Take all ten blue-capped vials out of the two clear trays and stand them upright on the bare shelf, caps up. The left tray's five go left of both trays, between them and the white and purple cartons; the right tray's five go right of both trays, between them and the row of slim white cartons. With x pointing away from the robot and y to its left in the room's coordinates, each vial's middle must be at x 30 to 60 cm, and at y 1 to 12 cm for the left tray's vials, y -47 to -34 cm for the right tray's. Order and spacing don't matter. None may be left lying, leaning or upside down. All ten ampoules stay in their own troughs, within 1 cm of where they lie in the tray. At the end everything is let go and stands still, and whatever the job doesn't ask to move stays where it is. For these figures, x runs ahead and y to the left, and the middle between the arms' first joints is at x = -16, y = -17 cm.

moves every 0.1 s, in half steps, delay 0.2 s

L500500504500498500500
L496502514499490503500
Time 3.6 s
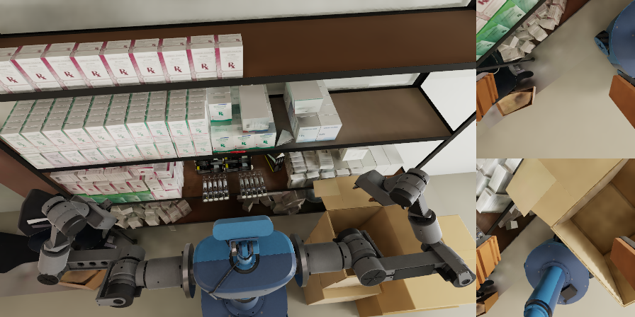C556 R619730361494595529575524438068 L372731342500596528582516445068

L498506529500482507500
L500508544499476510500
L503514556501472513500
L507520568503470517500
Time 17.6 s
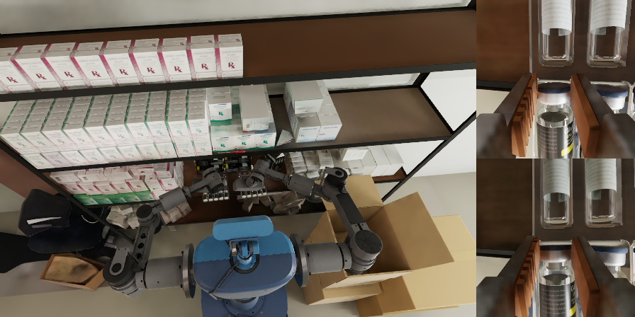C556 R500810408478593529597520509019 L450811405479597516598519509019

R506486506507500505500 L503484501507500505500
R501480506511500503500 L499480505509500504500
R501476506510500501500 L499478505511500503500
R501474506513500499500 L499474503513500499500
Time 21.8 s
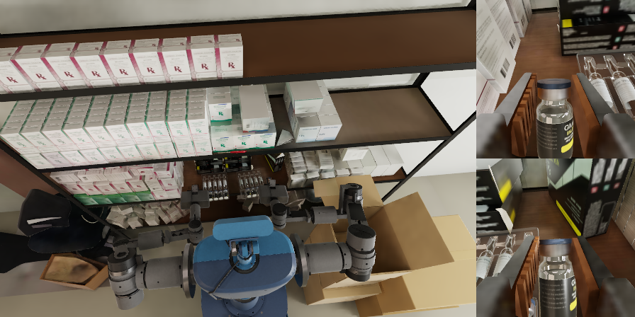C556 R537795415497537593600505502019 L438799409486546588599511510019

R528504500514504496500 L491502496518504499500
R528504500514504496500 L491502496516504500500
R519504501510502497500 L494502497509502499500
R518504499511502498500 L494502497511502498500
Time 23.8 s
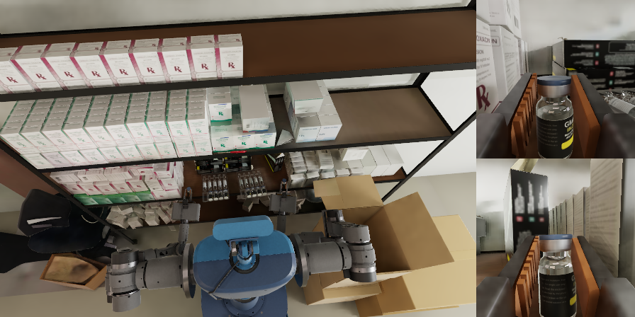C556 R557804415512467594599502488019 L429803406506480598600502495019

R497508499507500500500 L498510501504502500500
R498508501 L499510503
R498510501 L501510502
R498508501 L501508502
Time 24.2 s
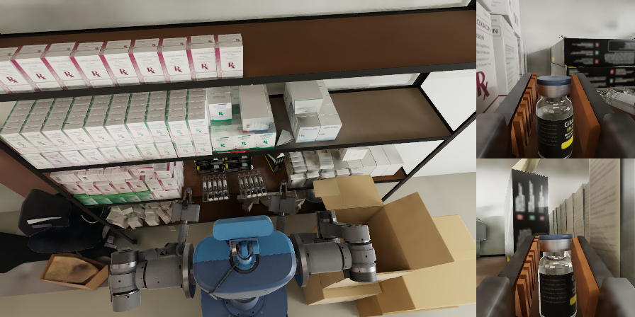C556 R557806415512461591599502488019 L428805406508476597600502493019

R498506501 L501506502
R500506500 L500506500
R500502500500500500515 L500502500502500499514
R500500500500500500515 L500500500500500500514
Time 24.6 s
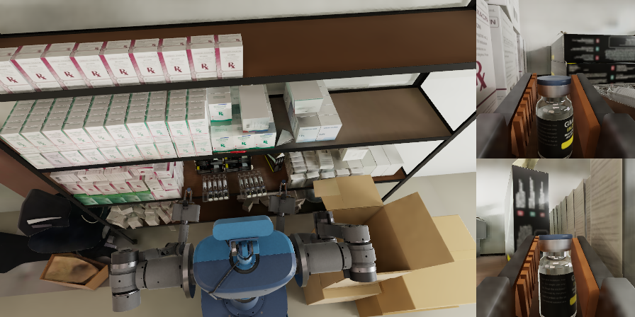C556 R557808416512461591599503488019 L428807406508476597600502493019

hold
hold
hold
hold
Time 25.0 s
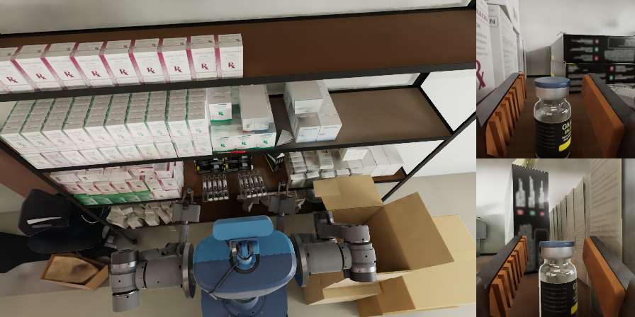C556 R557808416512461591599503488033 L429807406508475597600501493033

R499500503486496499500 L498500501488500500500
R498502504470492501500 L495502503475500501500
R506500503483496503500 L494502501484500500500
R506500503482504501500 L497500502486500499500
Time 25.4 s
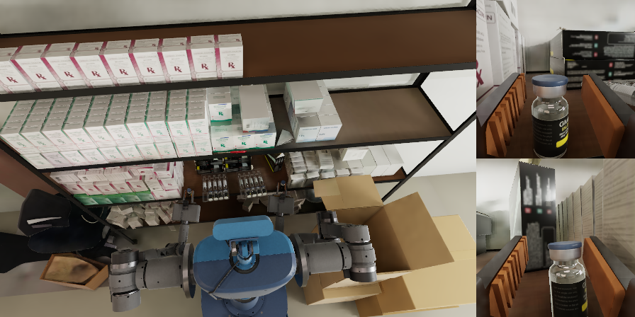C556 R555807415511465593599503490033 L429808406508479597600501492033

R500500504470508501500 L500500504476500502500
R503502505467500503500 L498500504473500502500
R503502505468492505500 L498502504472500500500
R506502506469492502500 L498502504470500501500
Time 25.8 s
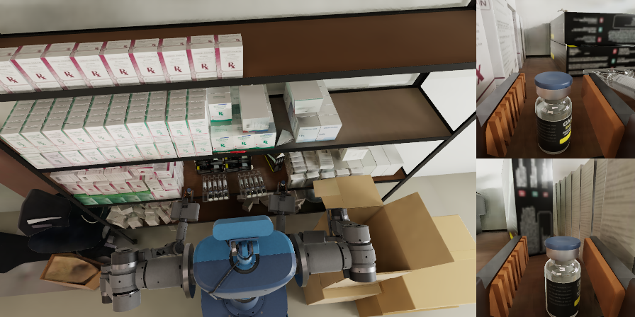C556 R555808416512487598599502488033 L428808407508498600600501492033

R503500505468492500500 L499500503472500500500
R502498503467492503500 L499500503472494500500
R503500505467492503500 L498500504472488500500
R503500505468494500500 L499502503471488498500
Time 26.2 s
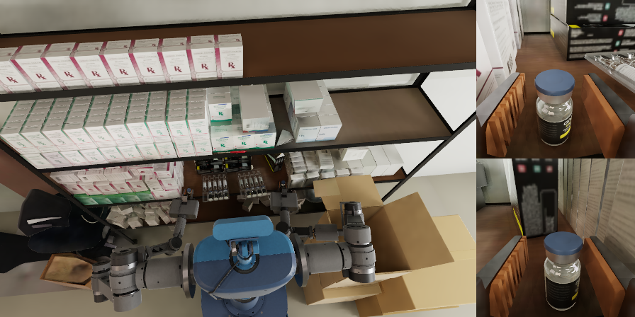C556 R556808417505512599600501495033 L428808408507519598600501493033

R503498505468500500500 L501502502471488498500
R501498506469502502500 L501500502473488497500
R500496504469500502500 L502500503473488497500
R500496504469500502500 L502500503471492498500
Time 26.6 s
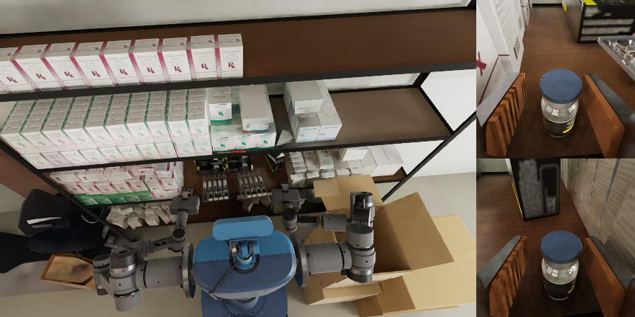C556 R556809418502537593600501497033 L427809408498540592600500502033

R500496504469500502500 L503498501471498498500
R499498503482500501500 L500498500485500497500
R501496502
R500500500
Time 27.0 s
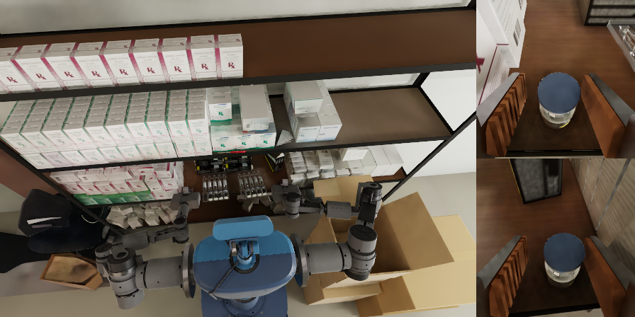C556 R556809418501557582600501498033 L428809409494557582600500507033

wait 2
R503502501
R507504500
R505502501500500500482 L500500500500500500482
R501502502500500500482 L500500500500500500482
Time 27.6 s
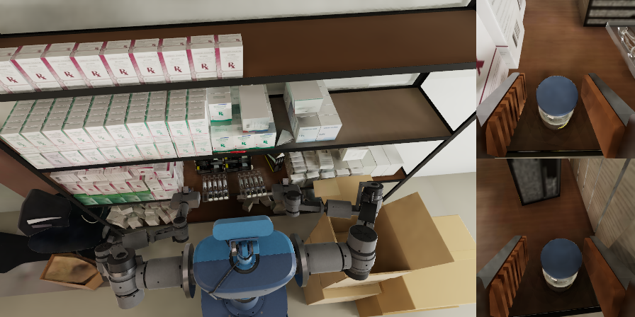C556 R556809418502558582600501497033 L428808409495558581600500507033

R500500500500500500494 L500500500500500500494
R500500500500500500495 L500500500500500500494
R500500500500500500495 L500500500500500500494
R497496499500500500505 L501496502500500500504
R496492500 L504492502
R486494504 L511494507
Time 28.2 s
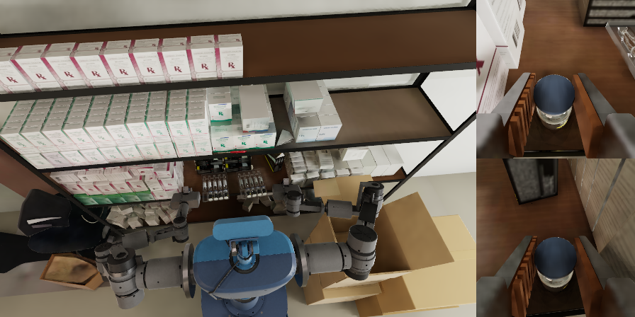C556 R557809418502558582600501497021 L428808409495558581600500507021

R475496505 L517496513500498500500
R472496504500498500500 L520496514500496500500
R477496504 L516496512
R481498507 L515498517
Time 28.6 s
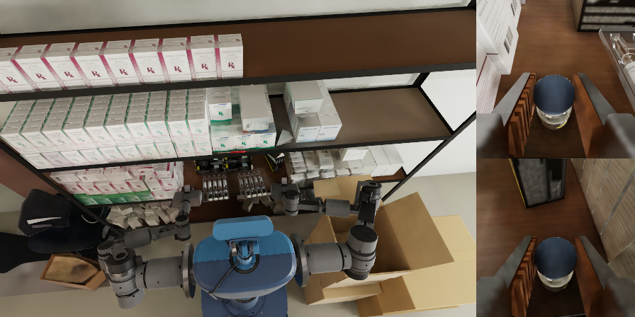C556 R554808419502558582600501497021 L430807410494558581600499507021

R478498510500498500500 L515500521500496500500
R477498511 L515500521
R477500511 L515500521500498500500
R481500511500498500500 L511500523500496500500
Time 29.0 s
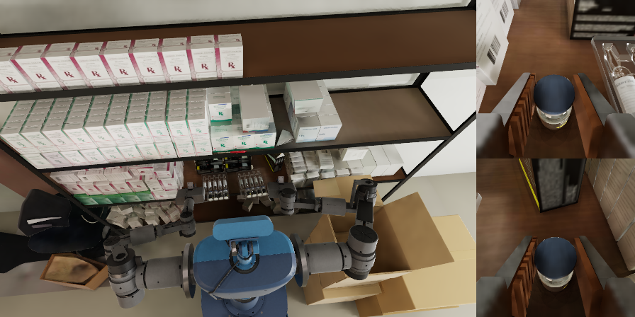C556 R550807421501558582600501498021 L433807415492558581600500510021

R486500513 L509500527
R488500516 L507500528500498500500
R487500514500498500500 L505500525
R492500509 L504500519500498500500
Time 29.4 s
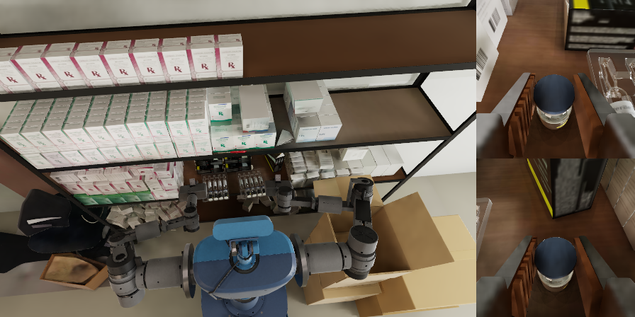C556 R546807424501558582600501499021 L435807420490558581599500512021

R496502509 L501502518
R497504511 L502502520500498500500
R497504511500498500500 L501504518
R498502508 L503502512
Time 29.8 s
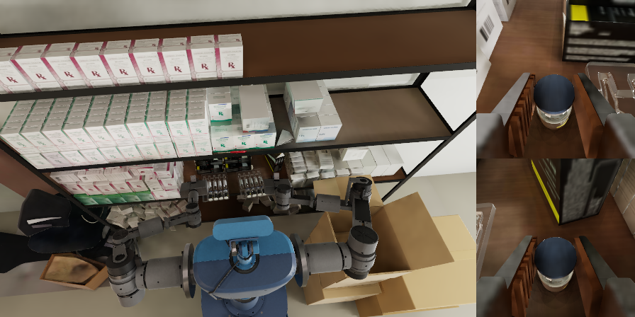C556 R545808426500558582600501500021 L436807425489558581599500514021

R500504504 L501504506
R498506501 L499506503
R498502501502500499514 L498502501500498500514
R500500500500500500507 L500500500500498500507
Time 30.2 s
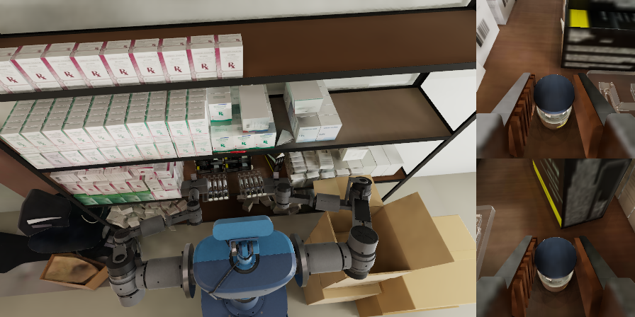C556 R544809428499558582600501500021 L436808427488558581599500514021

hold
hold
hold
hold
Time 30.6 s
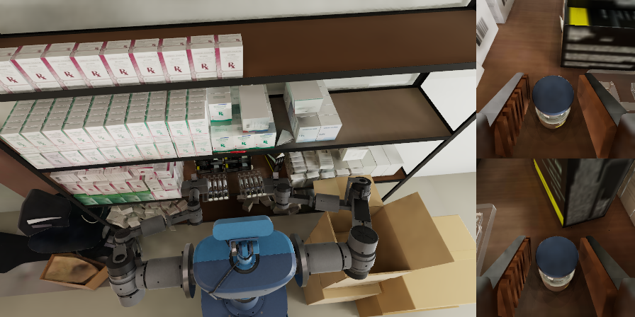C556 R544809428499558582600501501029 L436808427488558581599500515029

hold
R500492493 L502492492
R500482484 L503484485
R499484487 L502486487
R501486486502500499505 L501484486500500500504
R502482483500500500505 L503480482
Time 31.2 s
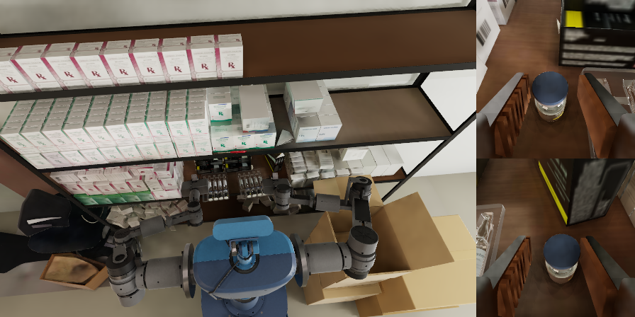C556 R543807426498558582600501501029 L437806425488558581599500515028

R501484486 L503484485
R501492495 L500494493
hold
hold
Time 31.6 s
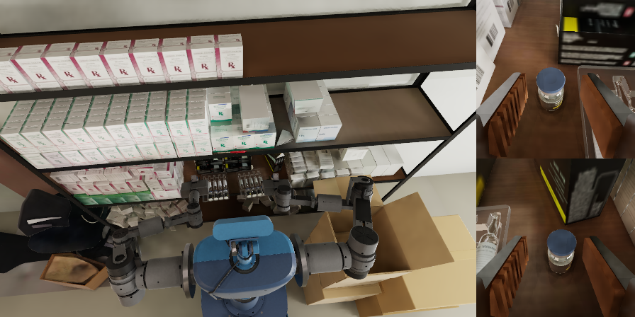C556 R543804423498558582600501502033 L437803422488558581599500515032

hold
R488498495497498499490 L507498496495500499491
R476498491492498498490 L513498490487500498491
R473498490492498498500 L514498487486500499500
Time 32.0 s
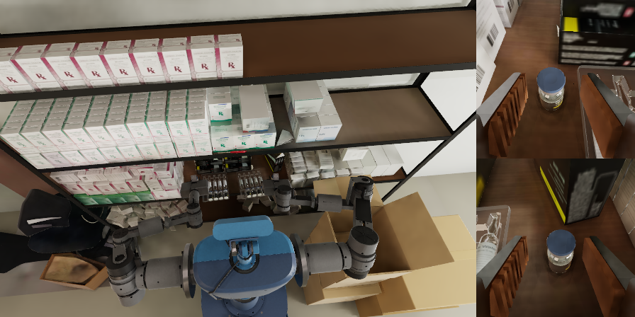C556 R543803423498558581600501501030 L437803422488559580599500515029

R483496494 L511498491492502498500
R483498494495498499500 L511498491492502498500
R477498492490498499500 L513498490487500498500
R473496490491498501500 L515496489485500497500
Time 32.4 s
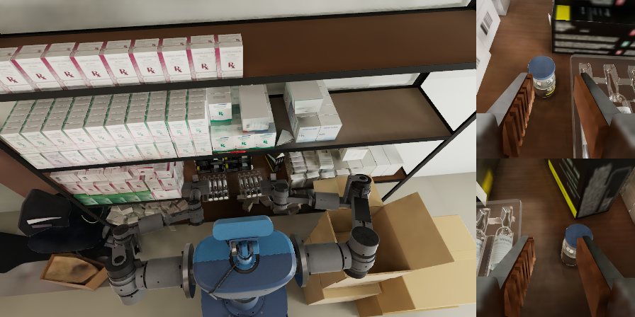C556 R539803421498562578600500503025 L440803420489565575599499515024

R483498494 L511498491490500499500
R483498494495498499500 L509498492490500499500
R476498491492498498500 L515498489486500496500
R473496490492498498500 L516496488486500496500
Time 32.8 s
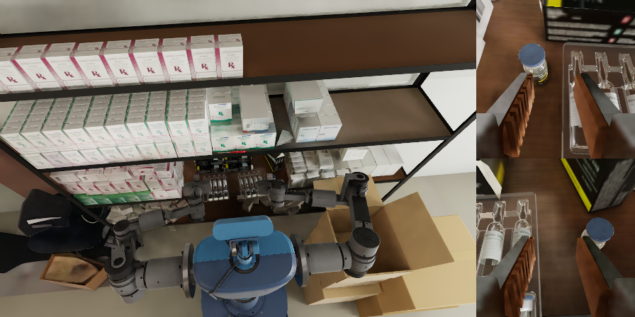C556 R535803419497566575600500504025 L442802417490572568599499515024

R482498492495498499500 L509498492490502499500
R482498492494500501500 L509498492490502499500
R476496491493498500500 L512498488487500498500
R473496490492498498500 L515496486487500498500
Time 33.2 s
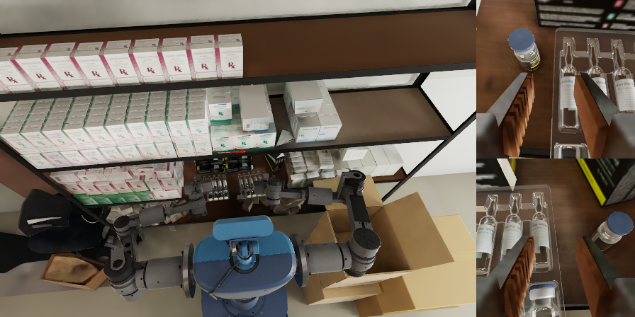C556 R530802418497570571600499505025 L445802415492578562599499514024

R483498494495498499500 L511498491492500498500
R483498494495498499500 L509498492490500499500
R476498491490498499500 L512498488485500497500
R471496489490498499500 L516498488486502496500
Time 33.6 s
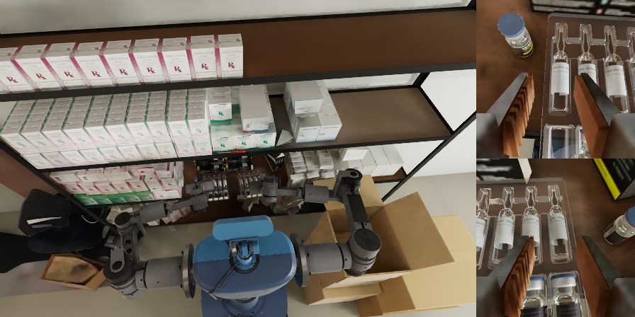C556 R526802416497574567600498506025 L447802413493583555599499514024

R483496494 L511498491492502498500
R483498494496498500500 L509498492490500499500
R476498491493498500500 L515498489487500498500
R473498490490498499500 L515498486485500497500
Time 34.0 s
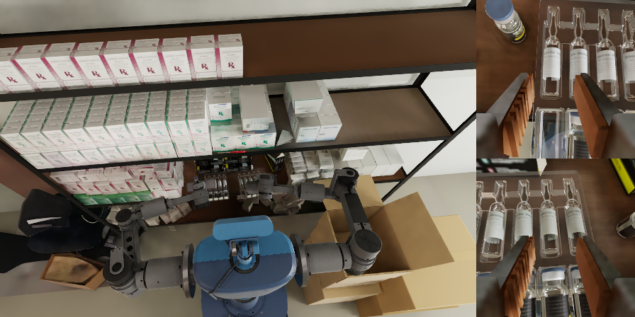C556 R521801414497578563600497507025 L450801411495588547599498514024

R483498494493498500500 L509500492489500497500
R483498494495498499500 L509500492492500498500
R479500491493498500500 L512502488487502498500
R478500490493498500500 L513502490486502496500
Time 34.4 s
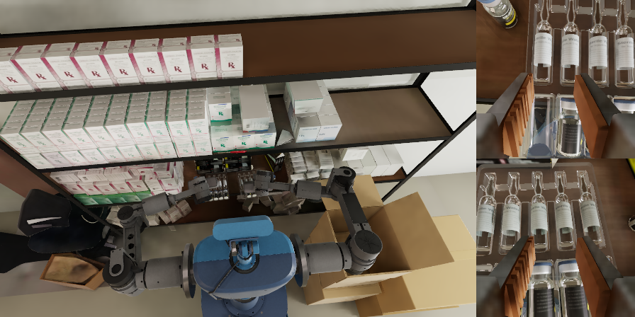C556 R517801413497581558600497509025 L452801408497592538599498514024

R480498493493498500500 L509500492489500497500
R482500492493498500500 L508502493490500499500
R484504493495498499500 L507506496492500498500
R485504495495498499500 L507506496492500498500
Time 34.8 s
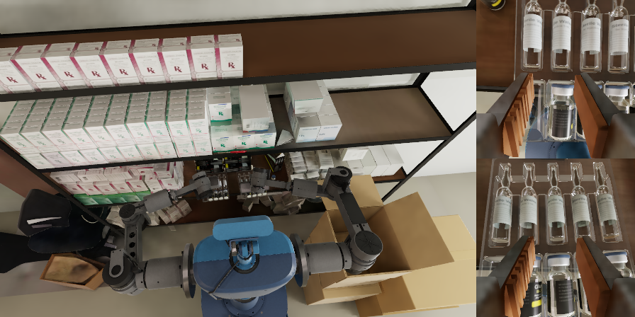C556 R513801411497584554599497510025 L455801406499595530599497513024

R486502496493498500500 L504506495492500498500
R488502495493500500500 L504506495495500499500
R488504495 L505504497495500499500
R491502496497498499500 L503504498
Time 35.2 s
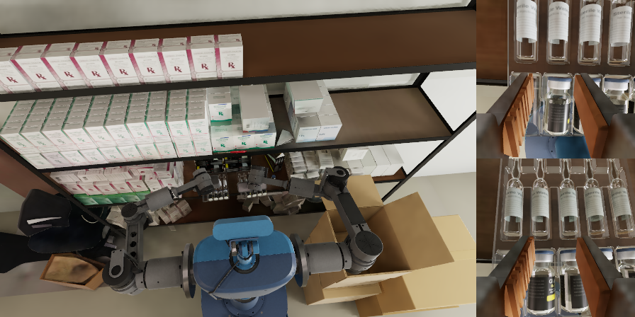C556 R510801410497587549599497512025 L456803405500597524599496513024

R495504499 L502504499497500499500
R497508499496500500500 L500506500
R497508499 L500506500
R497506499497500499500 L502504499
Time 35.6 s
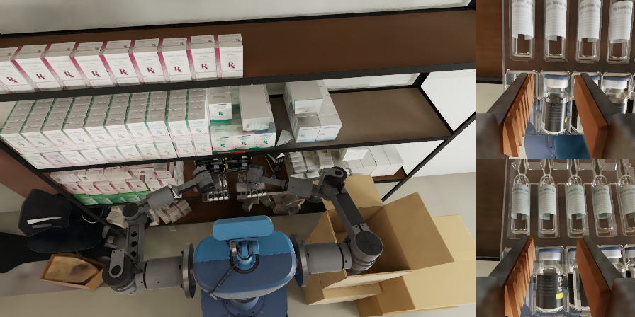C556 R508802410497588548599497512025 L456803405501598522599496514024

R499506498 L500504500497500499500
R499506498497500499500 L500504500
R498504501 L500504500
R497504499497500499500 L500504500
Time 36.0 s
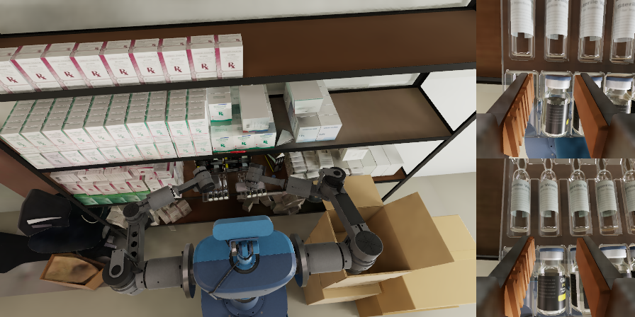C556 R508803410498589546599496512025 L456804405501598521599496514024

R497506499 L500504500
R497506499498500501500
R499504498 L500504500
R500504500497500499500
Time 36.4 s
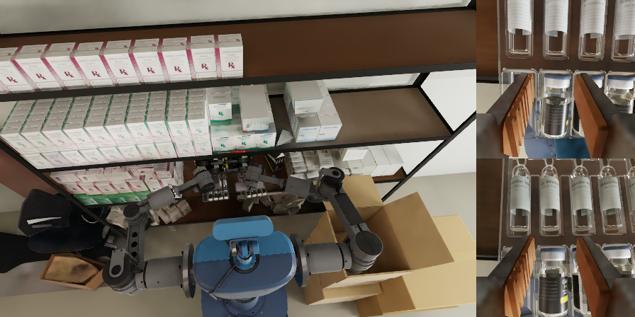C556 R508804410498590544599496512025 L456805405501598520599496514024

R498504501 L500504500
R497506499497500499500 L500504500498500501500
R499506498 L503504501
hold
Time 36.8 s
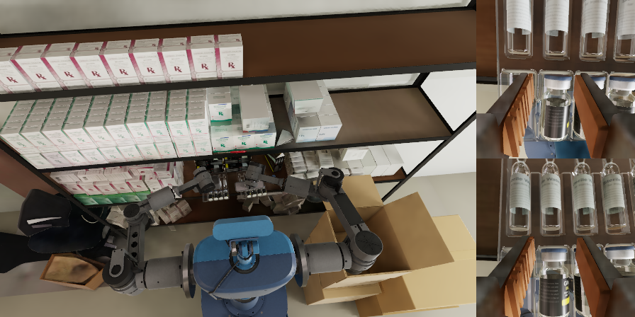C556 R508805410498590543599496512025 L456806405501598520599496514024

hold
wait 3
R499510498496498500500 L500510500497502499500
R497518499491498501500 L500518500497504499500
R500518500493500500500 L500516500
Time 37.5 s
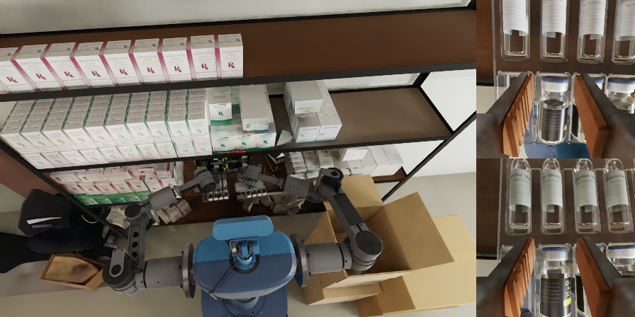C556 R507806409498591541599496513025 L457807405501598519599496513024

R499514498495500499500 L501514502
R500510500496500500500 L501512502
R500508500496500500500 L500510500497500499500
R500508500 L500506500
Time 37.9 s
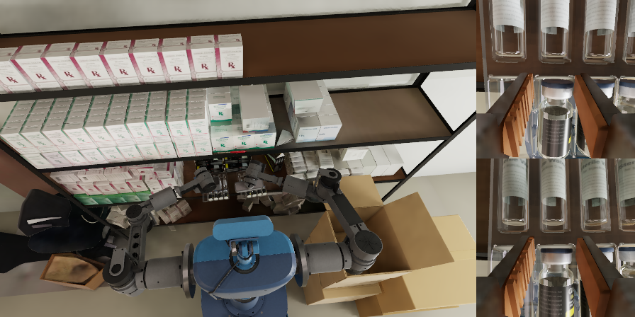C556 R507809409498593537599497514025 L457810405501598518599496512024

R500504500 L500504500
R500502500500500500491 L500502500500500500491
R500502500500500500491 L500500500500500500491
L500500500500500500495
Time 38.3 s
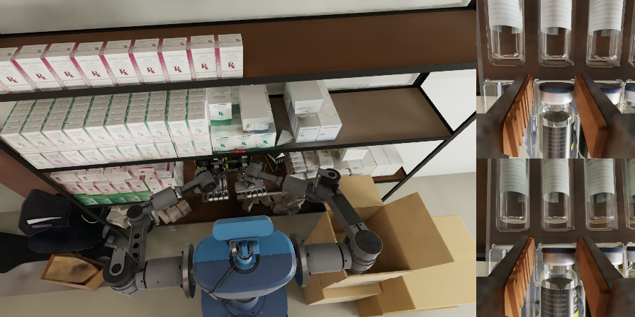C556 R507811409498594535599497514022 L457811405502599517599496512022

L500500500500500500495
L500500500500500500495
R504498500500502507506 L500498500501502506505
R507494500499502514500 L498496501502502515500
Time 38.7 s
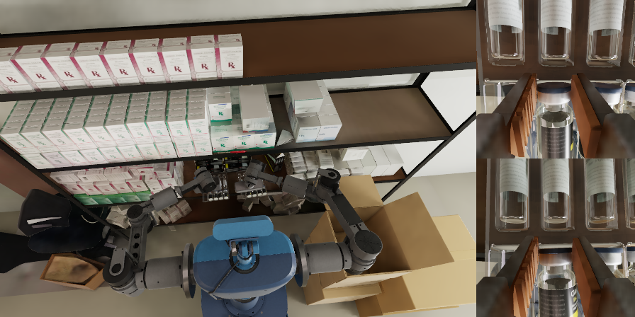C556 R507811409498594535599497514020 L457811405502599517599496512020

R507490505503500510500 L501490502504500511500
R505484504507500505500 L503484501506500503500
R502480503510500501500 L499480503510502501500
R500476504512500500500 L499476505512500500500
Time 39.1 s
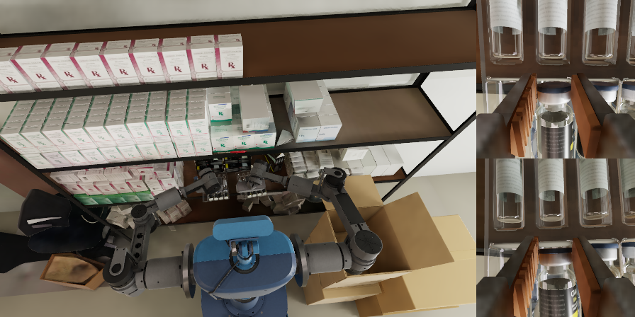C556 R507810408491593536599504514020 L457810405495598519599503511020

R500474504512500500500 L499474505512500500500
R500472504513500499500 L499474503513500499500
R499484503509500499500 L499484503508500498500
R501496502 L498496501
